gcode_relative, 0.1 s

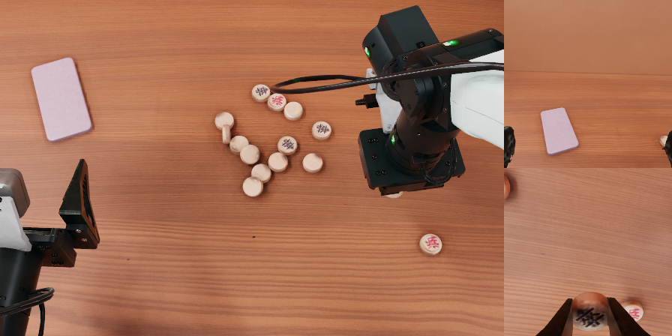R 286 -146 77, 6 -1 -100, 15 -99 2, 23. L 240 243 194, 100 -3 -6, -3 -100 1, 91. Camera -7 20 707, 44 1 -90, 1 -100 0

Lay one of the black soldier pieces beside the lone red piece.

T1 G91 G1 X-11.2 Y-8.1 Z-4.7 A1.0 B-0.3 C-10.5 S0.0
